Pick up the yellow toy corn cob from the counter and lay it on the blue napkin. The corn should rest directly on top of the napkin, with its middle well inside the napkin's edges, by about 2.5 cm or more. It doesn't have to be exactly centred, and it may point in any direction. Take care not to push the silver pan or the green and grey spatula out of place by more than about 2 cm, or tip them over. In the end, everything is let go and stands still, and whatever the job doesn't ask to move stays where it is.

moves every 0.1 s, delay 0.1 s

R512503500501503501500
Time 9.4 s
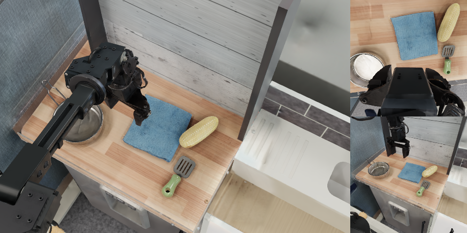C566 R475690335505600495417507556056

R524508501502506502500
R538512499502511503500
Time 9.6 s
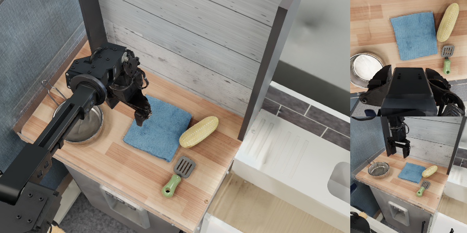C566 R477690335505600495418507557056

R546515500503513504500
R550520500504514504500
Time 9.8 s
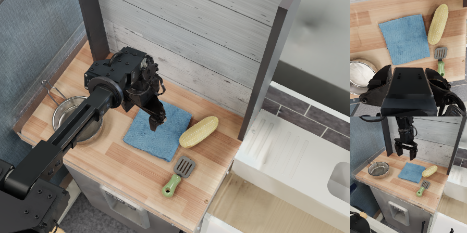C566 R484692334503600495423505563056

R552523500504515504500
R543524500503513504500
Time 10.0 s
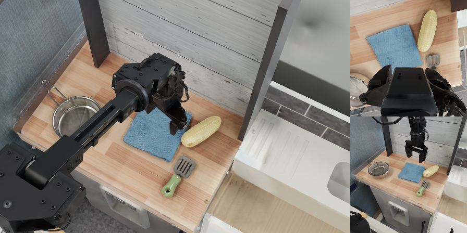C566 R491694334501600496427503568056

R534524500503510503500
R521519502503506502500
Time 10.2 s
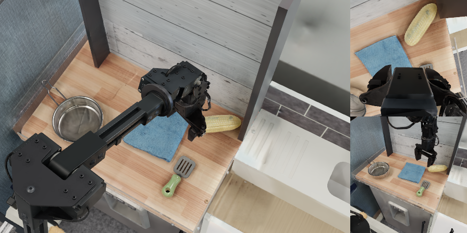C566 R500700334497600498435500576056

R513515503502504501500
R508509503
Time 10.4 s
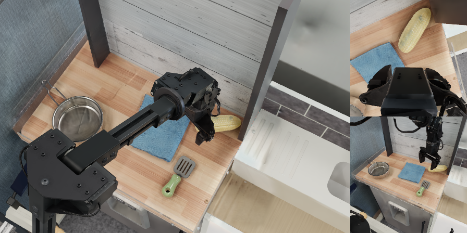C566 R503703334496600498437499578056

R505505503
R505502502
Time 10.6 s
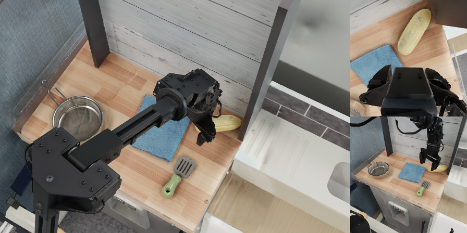C566 R503704334495600498437499578056

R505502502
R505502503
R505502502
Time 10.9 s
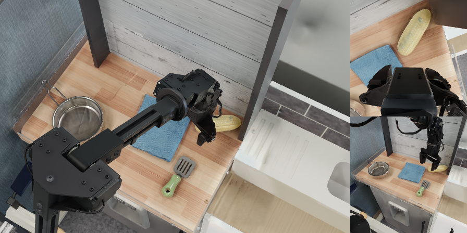C566 R504704334495600498438499578056

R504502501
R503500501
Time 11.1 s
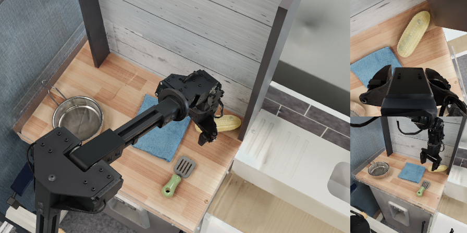C566 R504705334495600499438498579056

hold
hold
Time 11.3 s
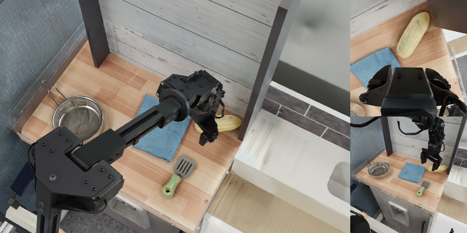C566 R505705334495600499439498579056

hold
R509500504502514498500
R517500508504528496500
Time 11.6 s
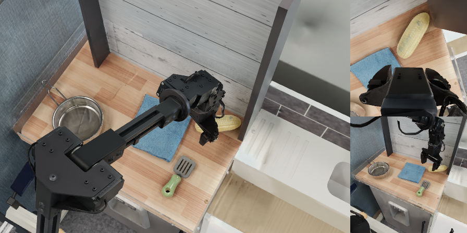C566 R505705334495600500438497579056

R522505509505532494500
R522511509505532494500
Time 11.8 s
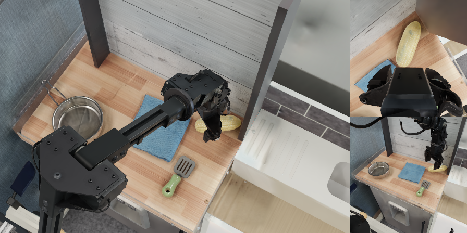C566 R509705337500600506461495592056

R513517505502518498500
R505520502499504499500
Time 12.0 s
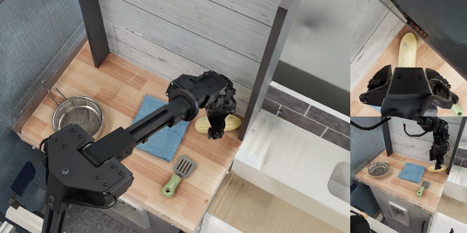C566 R513707340504599509480492598056

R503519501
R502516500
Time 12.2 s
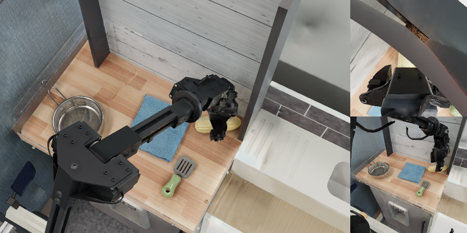C566 R514711340505599509482492598056

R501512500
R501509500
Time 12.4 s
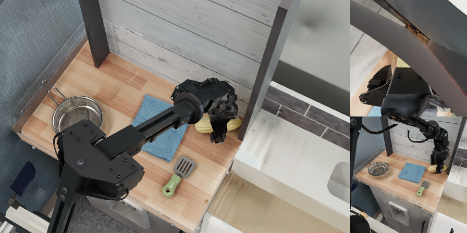C566 R514714341505599509482492598056

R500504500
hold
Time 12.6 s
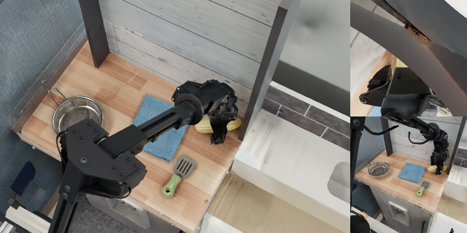C566 R514716341505600509482492598056

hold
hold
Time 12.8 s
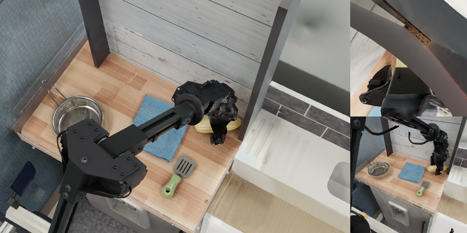C566 R514716341505600509482492598056

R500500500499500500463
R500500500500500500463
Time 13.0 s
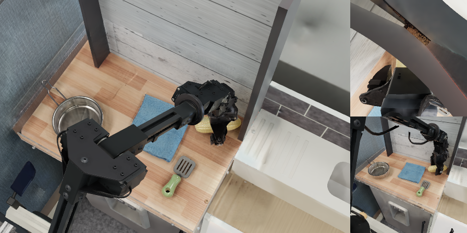C566 R514716341505600508482493598049

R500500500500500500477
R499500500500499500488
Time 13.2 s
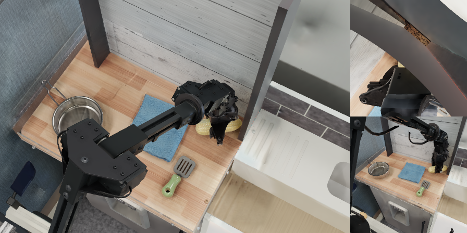C566 R515716341505600509482493598031

R500500500500500500489
R500501499499500500489
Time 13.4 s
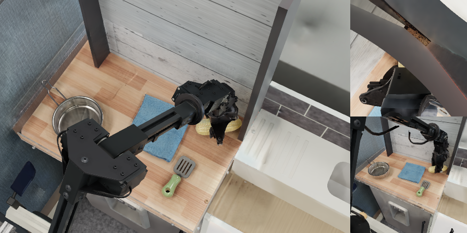C566 R515716341505600509482493598031

R498491499
R496482498
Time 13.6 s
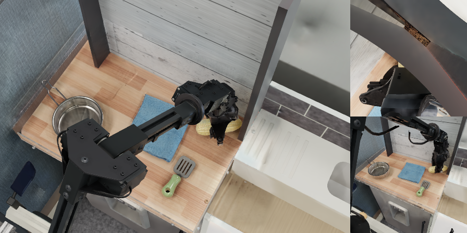C566 R515716341505600508482493598031

R492478497
R489475497
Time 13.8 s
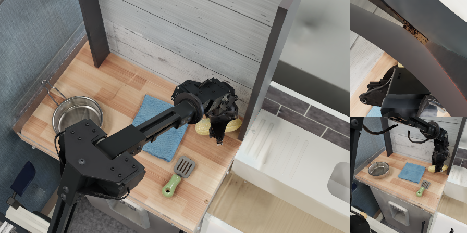C566 R514713340505600508483493598031

R491484499
R495494500
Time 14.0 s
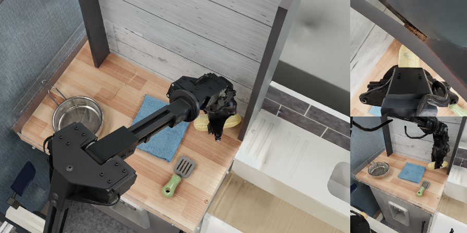C566 R513709340506599509483492598031

R497500499
R497500499
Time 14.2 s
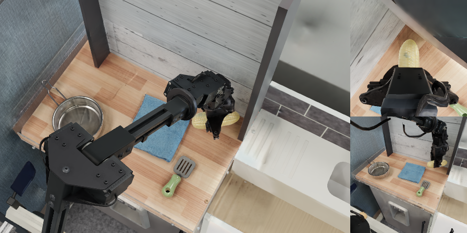C566 R512708340506599509483492598031

R497500499
R498499499
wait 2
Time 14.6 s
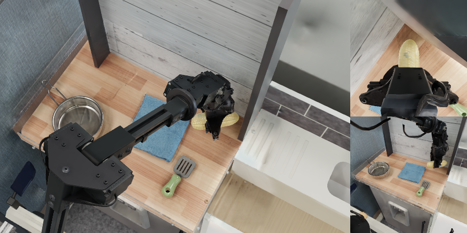C566 R512708340506599509483493598031

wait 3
R486499500
R471498500
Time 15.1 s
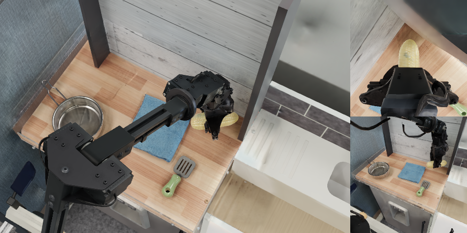C566 R511708339505600508483493598031

R456499502
R448501504502498499490
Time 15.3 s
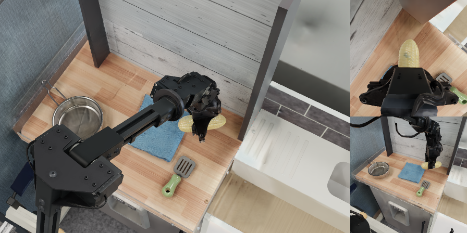C566 R504708339504600506484495599031

R453508503
R462513503
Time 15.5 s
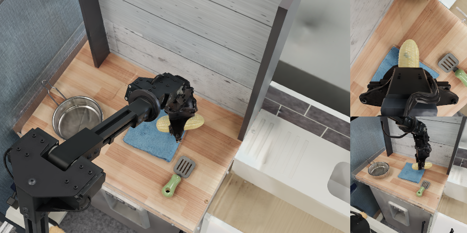C566 R494709339505600507484494599031

R476515502
R485516502
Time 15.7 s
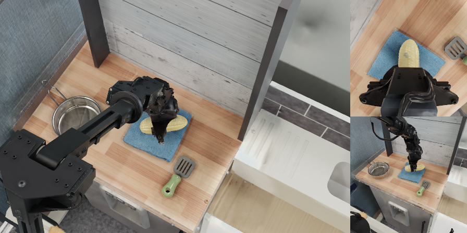C566 R487712339505600507483494598031

R494513502
R499509502
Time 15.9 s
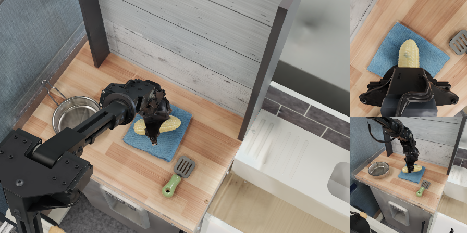C566 R485713339506599508483493598031

R500506500
R500503501
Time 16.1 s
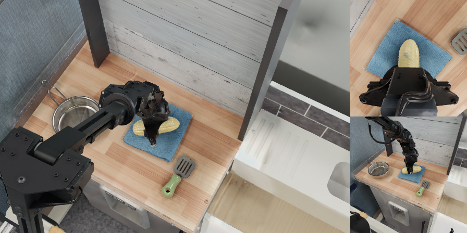C566 R484714340506599508482493598031

R500503501
R501502501
R500503501
R500503501
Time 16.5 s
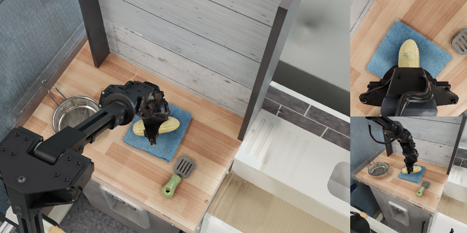C566 R484715340506599509482492598031

R501502500
hold
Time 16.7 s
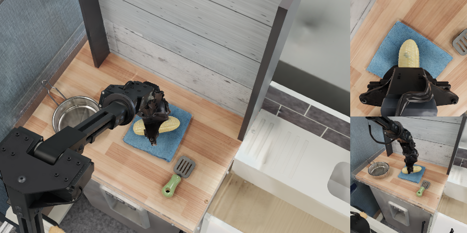C566 R484715340506599509482492598031

hold
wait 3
R500501500500500500525
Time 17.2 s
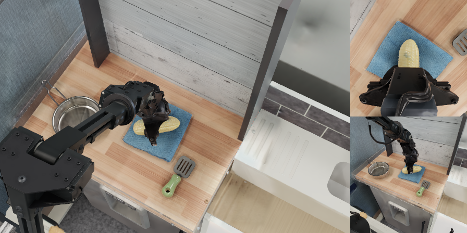C566 R484715340506599509482492598031

R500501500500500500525
R500500500500500500517
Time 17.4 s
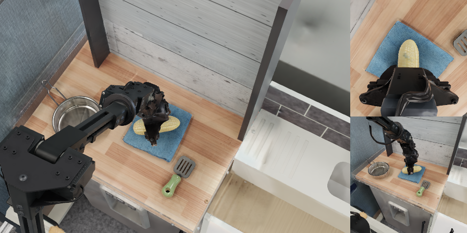C566 R484716340506599509482492598046

R500497501
R500497501
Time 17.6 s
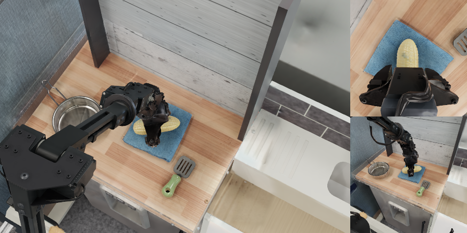C566 R484716340506600508482493598055

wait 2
R499484499
R498470497
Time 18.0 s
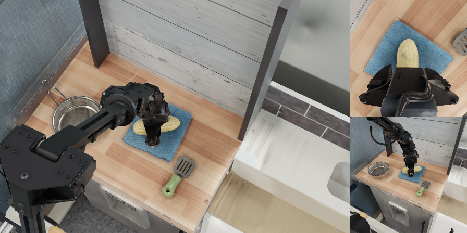C566 R484715339505600508482493598055

R499454499
R500445502
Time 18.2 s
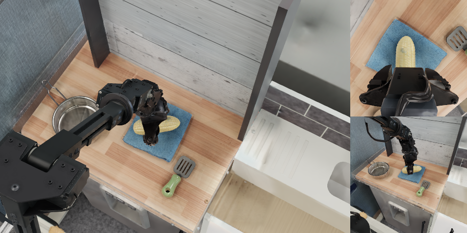C566 R483709338505600506483494598055

R501463504
R502486503
